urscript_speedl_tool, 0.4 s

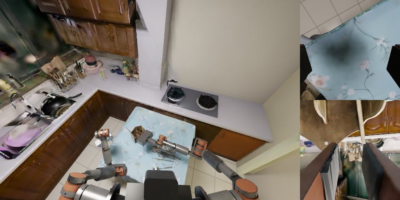R -124 1126 612, -71 38 59, -65 -3 -76, 21. L -409 1144 533, 0 97 24, 77 -15 62, 72. Camera 1318, 0 72 69, 100 0 0

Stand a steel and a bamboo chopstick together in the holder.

speedl(in_tool([0.017, -0.111, -0.102, 0.35, 0.22, 0.94]), a=5) # right
rq_move(175) # right
speedl(in_tool([0.000, 0.000, 0.000, 0.00, 0.00, 0.00]), a=5) # left
rq_move(0) # left
